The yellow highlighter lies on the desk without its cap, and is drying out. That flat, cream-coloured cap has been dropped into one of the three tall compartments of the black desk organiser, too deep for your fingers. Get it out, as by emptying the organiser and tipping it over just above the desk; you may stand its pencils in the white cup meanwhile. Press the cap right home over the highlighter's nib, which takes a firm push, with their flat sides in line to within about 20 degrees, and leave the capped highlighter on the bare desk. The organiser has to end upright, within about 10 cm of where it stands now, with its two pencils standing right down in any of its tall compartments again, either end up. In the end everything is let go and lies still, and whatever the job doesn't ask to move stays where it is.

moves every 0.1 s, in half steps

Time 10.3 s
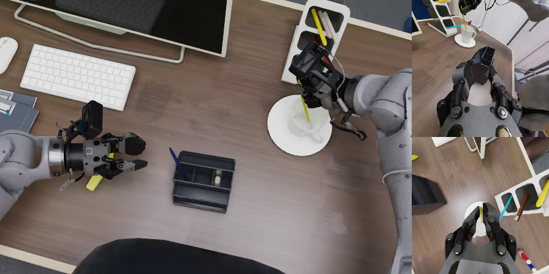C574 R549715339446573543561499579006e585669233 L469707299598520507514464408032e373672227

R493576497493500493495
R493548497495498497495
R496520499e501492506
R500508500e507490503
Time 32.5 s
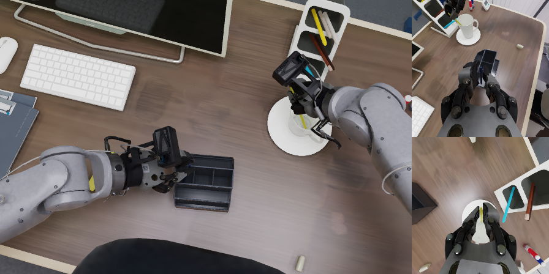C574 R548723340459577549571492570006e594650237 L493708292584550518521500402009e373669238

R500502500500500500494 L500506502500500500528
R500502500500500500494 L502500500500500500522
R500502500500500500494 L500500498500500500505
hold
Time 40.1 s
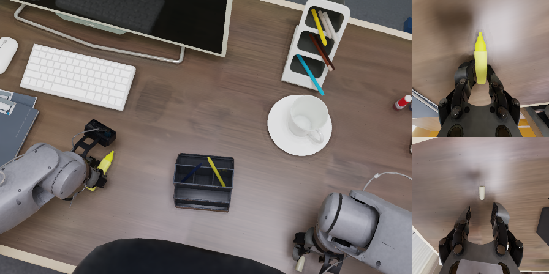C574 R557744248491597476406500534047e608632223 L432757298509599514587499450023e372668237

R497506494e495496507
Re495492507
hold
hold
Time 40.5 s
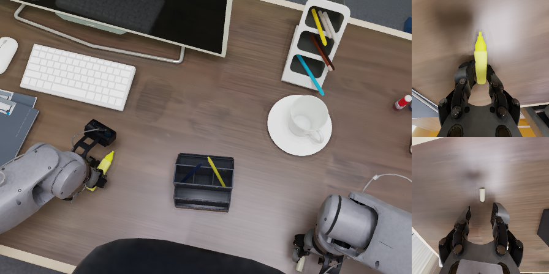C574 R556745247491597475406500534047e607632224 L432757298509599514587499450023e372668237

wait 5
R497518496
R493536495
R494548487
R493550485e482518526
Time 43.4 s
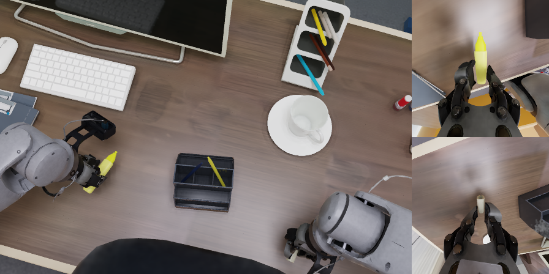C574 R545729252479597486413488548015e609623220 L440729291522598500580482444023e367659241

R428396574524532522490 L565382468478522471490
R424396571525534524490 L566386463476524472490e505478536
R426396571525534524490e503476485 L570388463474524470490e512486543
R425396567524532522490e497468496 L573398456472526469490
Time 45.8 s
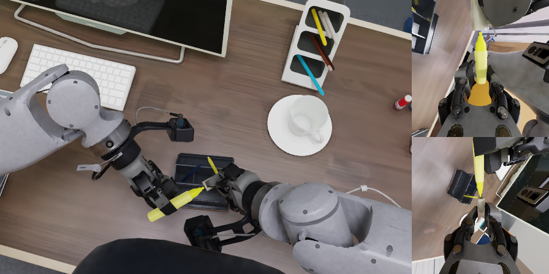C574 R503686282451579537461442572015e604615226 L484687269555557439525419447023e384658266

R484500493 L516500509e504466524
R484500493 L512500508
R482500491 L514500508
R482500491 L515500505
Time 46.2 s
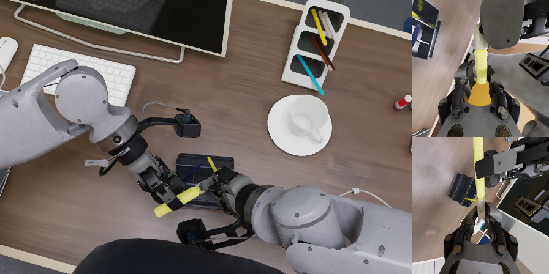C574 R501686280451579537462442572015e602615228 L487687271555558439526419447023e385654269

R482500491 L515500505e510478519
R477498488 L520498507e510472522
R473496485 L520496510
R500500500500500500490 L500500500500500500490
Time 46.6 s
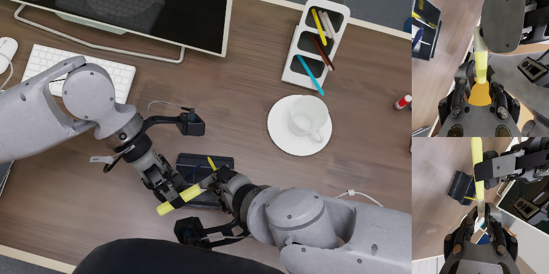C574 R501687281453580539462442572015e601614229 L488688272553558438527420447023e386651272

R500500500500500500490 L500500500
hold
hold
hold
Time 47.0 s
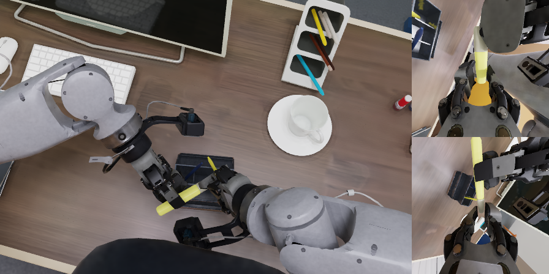C574 R501687281453579539462442572015e601614229 L488688272553558438526420447023e386651272

hold
R500500500 L500500500
R502500502 L498500498
R507500503 L493500497
R509498504 L491500496e490474502
R511500506 L491500496e489470504
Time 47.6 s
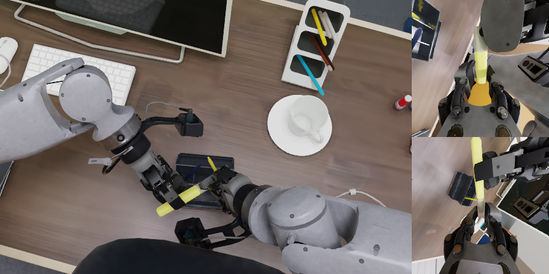C574 R501686281452579538462442572015e602614229 L488687271554557439526419447023e385649272

R512500510 L487500494
R500500500500500500490 L500500500500500500490
L500500500
hold
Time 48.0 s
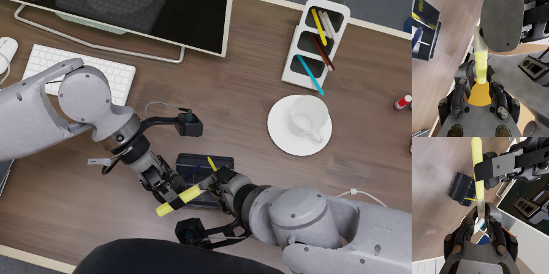C574 R501686281452579538462442572015e602614228 L488687271554557439526419447023e384648272

hold
hold
R500500502500500500536
R500500500500500500536
R502500500500500500530
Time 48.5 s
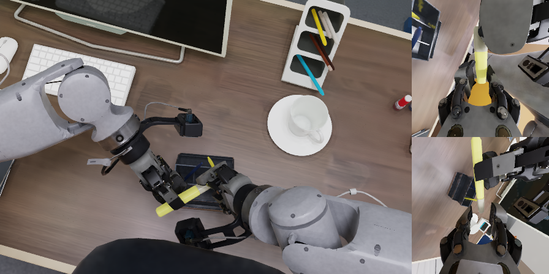C574 R501686281452579538462442572044e602614228 L487687271555557439526419447023e384647272

R500500500500500500510
hold
hold
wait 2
R509490496
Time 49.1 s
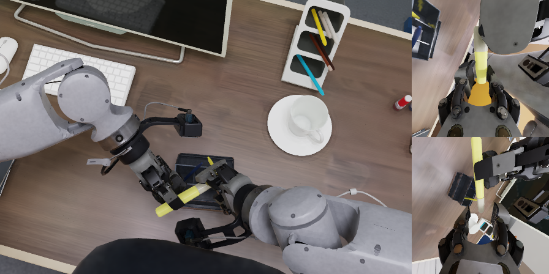C574 R501686281452579538462442572049e602614227 L487687271554557439526419447023e384647272

R517482493
R535458489 L476508511508494509490
R548440485 L451518523518486519490
R554430486 L414528542530476531490e440444460
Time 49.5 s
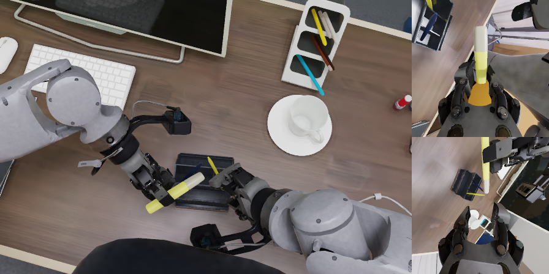C574 R508679277452580536461443573049e607613219 L480690274552568448537427443023e379644268

R554430486 L389536551536472538490e433438445
R541448490e526510440 L386552552536470540490
R528464497e517510460 L397562548535472536490
R512484498 L411582537530478531490
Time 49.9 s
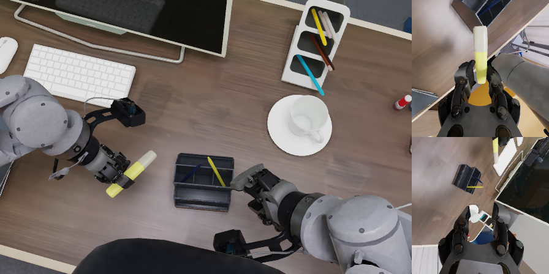C574 R515670275452579538462442572049e611613208 L459702285538590478565457438023e368635258

R504492499 L420598531524480528490
L427612524519482527490
L429618525521482525490
L433620523519482523490
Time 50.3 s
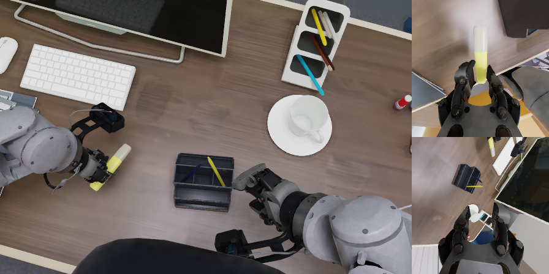C574 R515670275452579538462442572049e612613208 L444724292523597498579481442023e366636254

L431620521519482523490
L439618520516486521490
L446618514514488520490e514554501
L471602505508492511490e517556503
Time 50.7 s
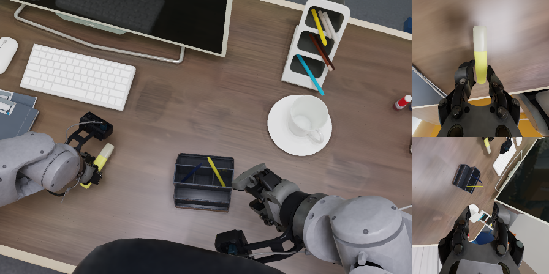C574 R515669275452579538462442572049e612613208 L432746297508599512586499449023e368643255

L493586495
Re498488498 L500552500
Re498486498 L500528498
L500510502
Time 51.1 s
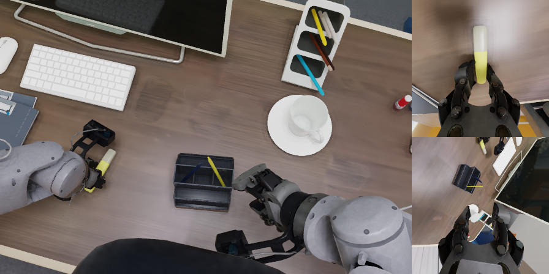C574 R515669275452579538462442572049e611612207 L431756296508599512587499450023e370649255

L502504502
hold
hold
hold
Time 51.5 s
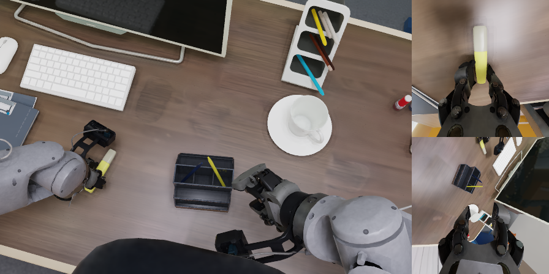C574 R515669275452579538462442572049e611612207 L432756296508599512587499450023e370649256

L500500502500500500523
L500500502500500500523
L500500502500500500520
L500500500500500500505
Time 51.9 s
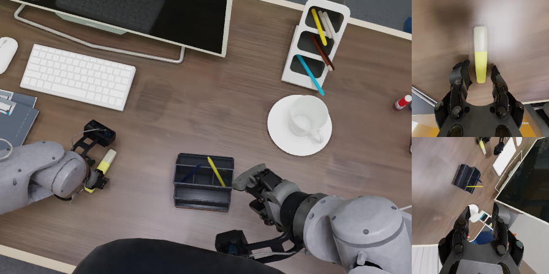C574 R515669275452579538462442572049e611612207 L432756297508599512587499450044e370649256

hold
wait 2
L500486498
L499472496
L495440495
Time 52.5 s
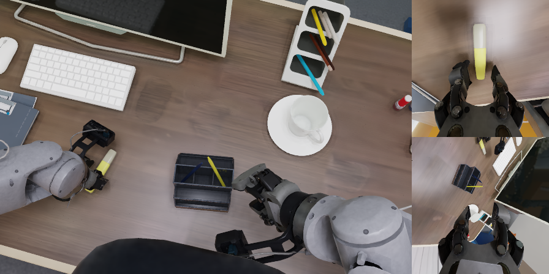C574 R515669275452579538462442572049e611612207 L431752295507599511587499450045e369647255

L493414493
L493404495
L495408495
L498432498
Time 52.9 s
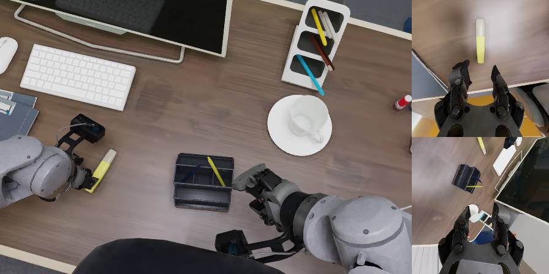C574 R515669275452579538462442572049e611612207 L430735293507599511587499450045e364638251

L498456500
L498480500
L498492502
hold
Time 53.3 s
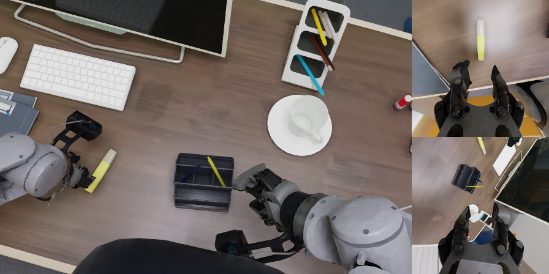C574 R515669275452579538462442572049e611612207 L430732293508599512587499450045e363636249

hold
hold
hold
hold
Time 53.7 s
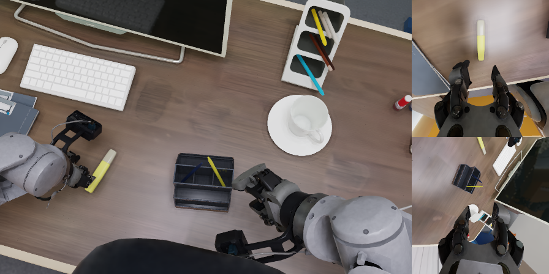C574 R515669275452579538462442572049e611612207 L430732294508599512587499450045e363636249

hold
hold
hold
hold
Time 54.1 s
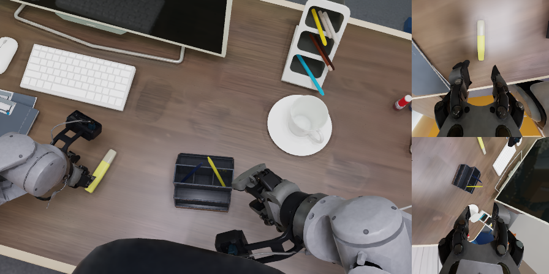C574 R515669275452579538462442572049e611612207 L430731294508599512587499450045e363636249

hold
hold
hold
hold
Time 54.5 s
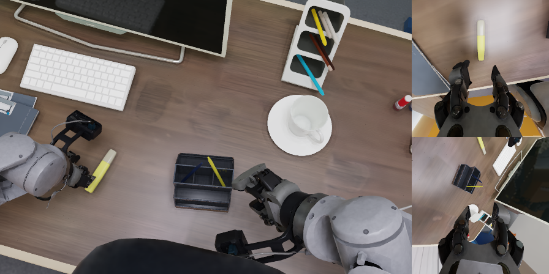C574 R515669275452579538462442572049e611612207 L430731294508599512587499450045e363636249

done
